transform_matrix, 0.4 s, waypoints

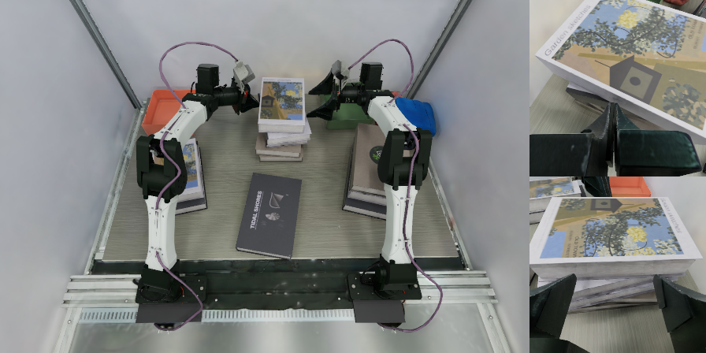R 567 -134 181, 13 99 -8, 99 -13 3, 93. L 573 57 176, 39 -87 -31, -92 -40 -2, 0. Camera -112 24 853, 50 1 -87, -1 -100 -2
right matrix: -0.019 0.991 0.133 0.567 0.087 -0.131 0.988 -0.134 0.996 0.031 -0.083 0.181; gripper: 0.093
left matrix: 0.105 -0.916 0.387 0.573 -0.293 -0.400 -0.868 0.057 0.950 -0.022 -0.311 0.176; gripper: 0.000

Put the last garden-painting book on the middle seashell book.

right matrix: 0.008 0.991 0.131 0.567 0.086 -0.131 0.988 -0.135 0.996 0.003 -0.087 0.174
left matrix: 0.112 -0.911 0.397 0.577 -0.303 -0.412 -0.859 0.065 0.946 -0.024 -0.322 0.170
